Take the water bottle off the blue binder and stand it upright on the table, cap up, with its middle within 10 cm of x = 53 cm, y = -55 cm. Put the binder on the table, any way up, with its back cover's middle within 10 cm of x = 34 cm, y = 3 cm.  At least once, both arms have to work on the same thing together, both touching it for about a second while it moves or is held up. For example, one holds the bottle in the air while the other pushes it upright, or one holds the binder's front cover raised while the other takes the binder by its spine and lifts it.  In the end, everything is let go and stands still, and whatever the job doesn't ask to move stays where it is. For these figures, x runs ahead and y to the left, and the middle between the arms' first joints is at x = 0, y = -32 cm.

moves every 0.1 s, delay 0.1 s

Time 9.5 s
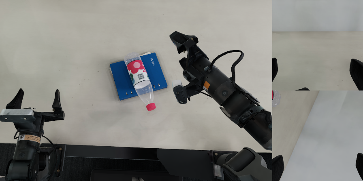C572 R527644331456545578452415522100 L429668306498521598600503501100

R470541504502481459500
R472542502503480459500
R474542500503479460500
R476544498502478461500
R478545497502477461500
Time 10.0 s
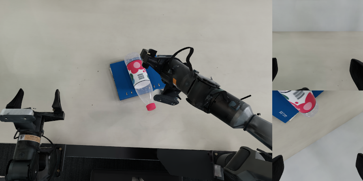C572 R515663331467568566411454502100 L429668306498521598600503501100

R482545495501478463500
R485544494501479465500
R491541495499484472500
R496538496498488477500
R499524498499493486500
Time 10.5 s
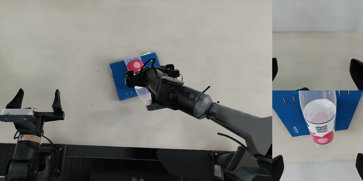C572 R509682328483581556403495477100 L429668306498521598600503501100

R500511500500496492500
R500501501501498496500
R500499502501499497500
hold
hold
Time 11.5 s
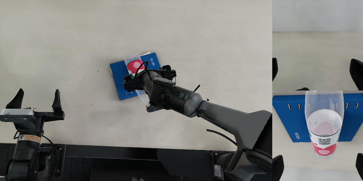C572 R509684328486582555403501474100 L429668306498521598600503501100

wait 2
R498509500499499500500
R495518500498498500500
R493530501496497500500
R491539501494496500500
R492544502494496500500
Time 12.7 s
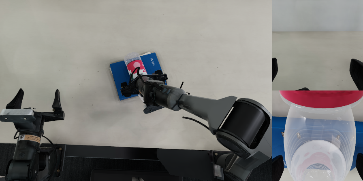C572 R506704329485587548406503466100 L429668306498521598600503501100

R501504500
R502504499
R502504499498502502460
R502504499498502502460
R502504499499502501466
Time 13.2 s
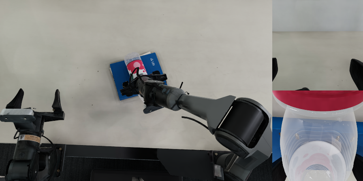C572 R505705330485586548406503466063 L429668306498521598600503501100

R502504499499502502485
R502503499498502502492
R502503498498501501492
R502503498498501501492
R502503498
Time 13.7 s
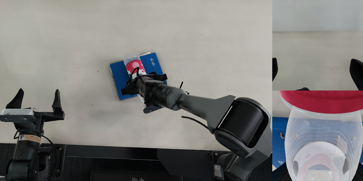C572 R505705330485586548406503466059 L429668306498521598600503501100

R502503499
R502503499
R502488501500505503490
R503473503501509505490
R507461507498519511490
R510453510494527516490
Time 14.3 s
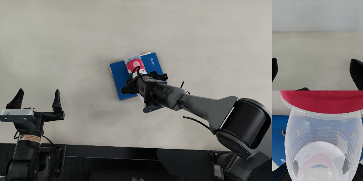C572 R506698331486586549403498476059 L429668306498521598600503501100

R512460511489533521490
R514469510485535524490
R512477510483535526490
R509480511483535527490
R505479514484534529490
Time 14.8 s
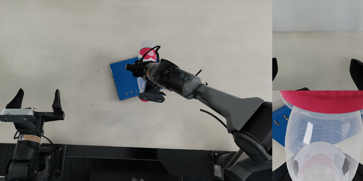C572 R511688336480590539408469525059 L429668306498521598600503501100

R503478516484535530490
R503477520485535531490
R502475523486535531490
R504473527487535532490
R505471531488535533490
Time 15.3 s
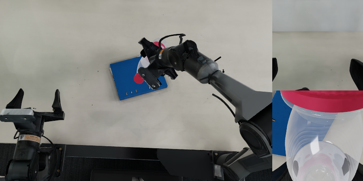C572 R513683343465587535442451565059 L429668306498521598600503501100

R508469536489535533490
R510467540491536533490
R515467545492536533490
R520468547492536533490
R527470549492537533490
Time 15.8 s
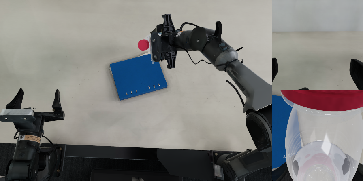C572 R518673357449574543500450586059 L429668306498521598600503501100

R532470551492537533490
R539473551493538533490
R546475552494538532490
R555482550494539531490
R561487549494539530490
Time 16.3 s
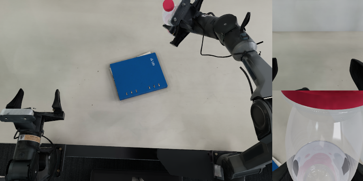C572 R536664377449556565563474573059 L429668306498521598600503501100

R568503544492540527490
R572516539491540524490
R564530527490534516490
R554541515489528510490
R537538505490519505490
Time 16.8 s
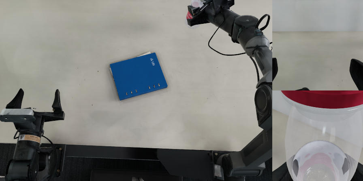C572 R559672389468554578591496540059 L429668306498521598600503501100

R525531499492513502490
R515517498495508502490
R510507499498505502490
R508502500499505502490
R508500500499504501490
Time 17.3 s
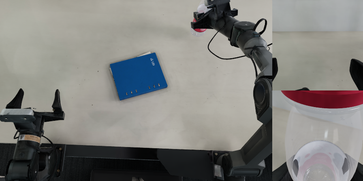C572 R563680389473558577594500533059 L429668306498521598600503501100

R508501500499504501490
R508501500499504501490
R507500500500503501490
R507500500500504501490
R507500500500503501490
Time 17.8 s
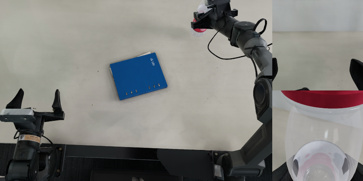C572 R563680389473558577594501533059 L429668306498521598600503501100

R508500500500503500490
R508500499500503500490
R508500499499503501490
R507501499499503501490
R507500499499503501490
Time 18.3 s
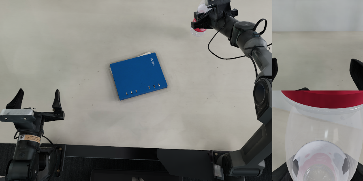C572 R563680389473559576594500533059 L429668306498521598600503501100

R507500500500503501490
R506500500500503501490
R506500500500503501490
R506500499499503501490
R506500499499503501490
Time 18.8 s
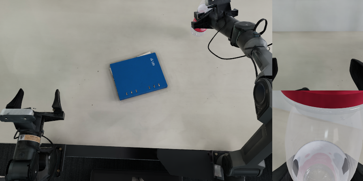C572 R563680389473558577594500533059 L429668306498521598600503501100

R507500499499503501490
R506500500500503501490
R506499500500503501490
R507499500500503501490
R507500500500503501490
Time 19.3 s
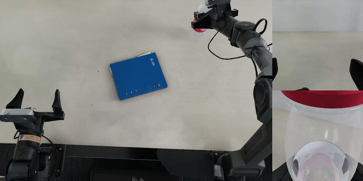C572 R563680389473559576594501533059 L429668306498521598600503501100

R506500500500503501490
R506503500500503501490
R507506499499503501490
R507508499499503500490
R506509499499503500490
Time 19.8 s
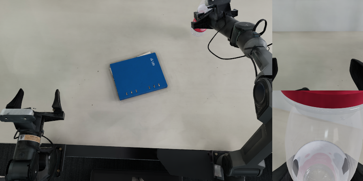C572 R563681389473558577594501533059 L429668306498521598600503501100

R507510499500503501490
R507510499500503501490
R506509499499503500490
R506509499499503501490
R506509499499503501490
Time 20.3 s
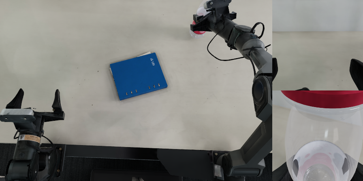C572 R564685389473559576595501533059 L429668306498521598600503501100

R506509499500503501490
R506510499500503501490
R506508499498502500490
R506505499
R506502499
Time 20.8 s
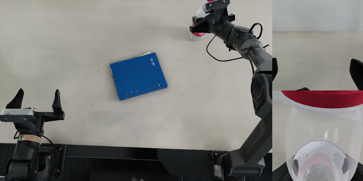C572 R564687389473560576595501533059 L429668306498521598600503501100

R505502499
R505502499
R506502499
R506502499
R506502499
R505503499
R506503499
R506502499
R506502499
R506502499
R505502499
R506502499
R506502499
R506502499
R506502499
R506502499
R505502499
R506502499
R506502499
R505502499
R506502499
R506502499
R506502499
R506505499498503501490
R506508499498503500490
R505509499497502500490
R505512499497502499490
R505514499496503500490
R506516498496502499490
R506516498496502499490
R500500500500500500490
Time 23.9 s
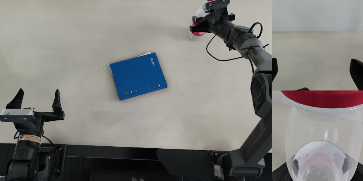C572 R564687389473560575595501533059 L429668306498521598600503501100

hold
R501502500
R500502499
R501502499499500500540
R501502499499500500540
R501501499500500500529
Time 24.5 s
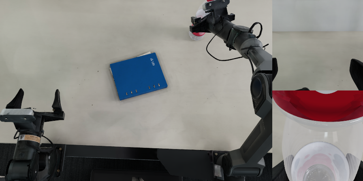C572 R564688389473561575594500534089 L429668306498521598600503501100

R501500499500501501509
R503499492498502500500 L507495505497504500489
R505499485496503499500 L514490509495508500489
R507498475494504497500 L523483517493512500483
R509494469493504494500 L529477523493514500488
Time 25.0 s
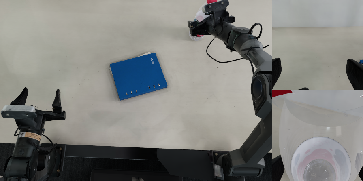C572 R564689385475564572595500533098 L432668308505529596600503494083

R509493463494505492500 L535479530493516500484
R508494460494506490500 L539483533493516500489
R504495458498505489500 L541490534493515500484
R503495459501505489500 L542495534493514500488
R497495461506501490500 L543501532493513501483
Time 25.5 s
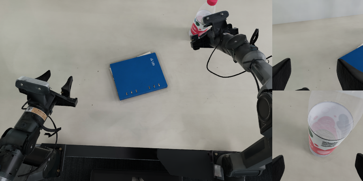C572 R565689366487573567594489531098 L449665321526544586595502470054

R492495463509499492500 L543505531493512501488
R485496469510497495481 L543510528494511501484
R488495482509497500481 L529506519497507500489
R483496484509494503490 L530508517497507500494
R474497486508489507482 L534514517496507501488
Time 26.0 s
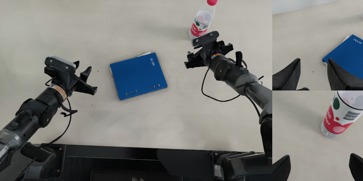C572 R560691354487569571591480536076 L463672329535555576590502457032

R465499485508485510483 L540518520495509501489
R457501487506481513475 L541524518495509502484
R455504488504479514482 L540526515495509502488
R455511488500477514474 L538530512495508502487
R457517487498477513482 L537532509495508502492
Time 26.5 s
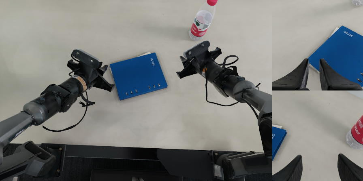C572 R544694350459563567580489559035 L478685334541565564584501446005

R464521489496479512475 L533536506495507502492
R469522492496481512482 L531538503495506502500
R477521497497486510478 L524536500496505502500
R483520499497489509485 L518533499497504502500
R490514501499492506500 L511523499498502501500
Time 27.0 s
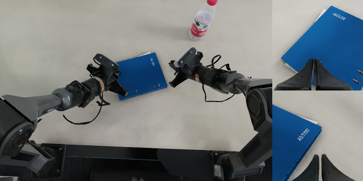C572 R534706347439561551565502576000 L486702333541573555580500440000

R494510502501494504500 L507516500499502501500
R496502502502496502500 L505506502
R497497503502498502500 L504501503
R497495503502499503500 L504497503
R498495502502500503500 L504496503
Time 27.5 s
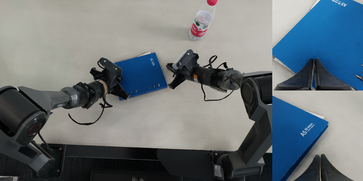C572 R533709347437561548562502579000 L486706332541574553579500439000

R498495502502500503500 L504497503
R498495502 L504497503
R499495502 L504496503
R499495502 L504497503
R499495502 L504497503
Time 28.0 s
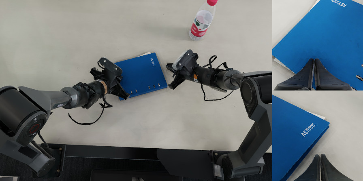C572 R533709347437561548561501579000 L487706332541574553579500439000

R499495502 L504497503
R499495502 L504497503
R499496501 L504497503
R499498501 L504497503
R500499500 L503498501
hold
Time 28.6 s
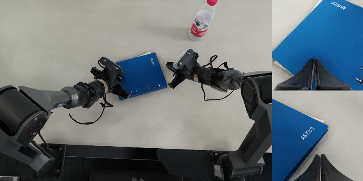C572 R533708348435559549562502579000 L487705333541573554579500439000

hold
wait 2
R499502499 L500503500
R499505499 L501506499
R499506498 L501507499
R499507497 L500508498
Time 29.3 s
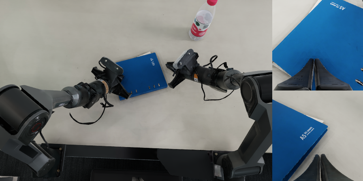C572 R533708348436558549562502579000 L488706333542573554579500438000

R498508497 L500509497
R498508497 L499510497
R497508496 L498511497
R497508496 L497512496
R497508496 L496511496
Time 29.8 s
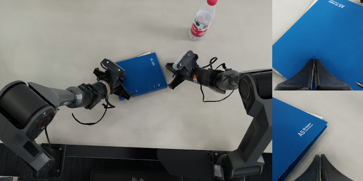C572 R533711348436558550562502578000 L489708334543571555579500438000

R497505496 L495513495
R497503496 L494516494497499502500
R500500500500500500500 L500500500500500500500
L500500500500500500500
L499502499
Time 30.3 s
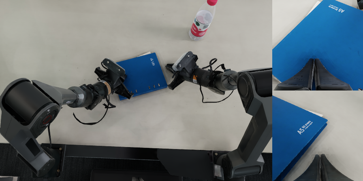C572 R533712348436558550563502578000 L490708335545569557579500438000

L499502499
R492500495499497500500 L499505498496500503500
R485500492499494500500 L498508498494500504500
R481500491499494499500 L498510498494500504500
R479499492500494499500 L497513496495500503500
R479499492500495500500 L489512494496498503500
